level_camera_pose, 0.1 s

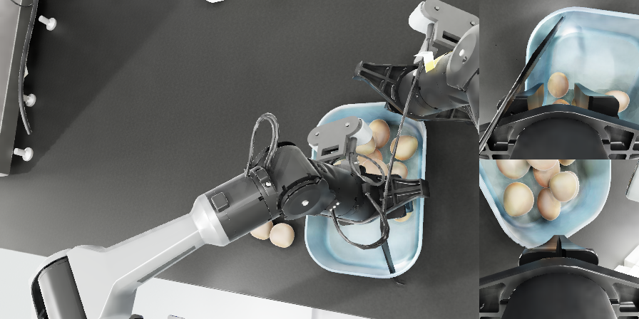R -123 621 245, -57 79 24, -72 -62 33, 0. L -148 644 105, 23 97 0, -97 23 -3, 44. Camera 693, -50 83 26, 86 52 0
R469655311443579524428438533000 L463661276523597500403523497044

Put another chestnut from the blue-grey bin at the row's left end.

R470656311444579523428439533000 L462667277518598497402518497043
